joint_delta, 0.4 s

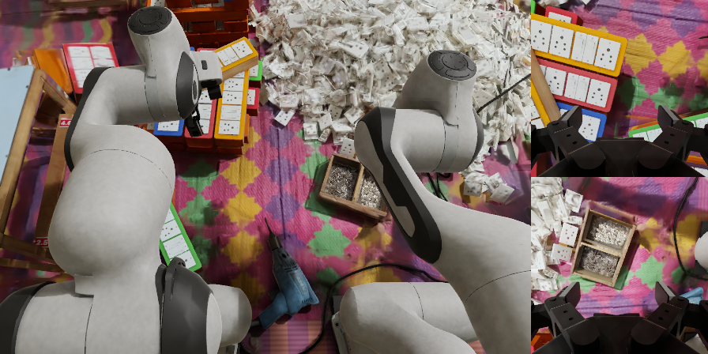R joints -1 -41 -1 -154 1 112 44, 324 -212 299, -2 2 -100, -100 1 2, 85. L joints 1 -20 1 -140 -3 125 37, 451 217 291, 7 -4 -100, -98 -19 -6, 85. Camera -29 55 1074, 38 0 -93, -1 -100 0

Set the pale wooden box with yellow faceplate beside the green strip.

L505664499626443608402500
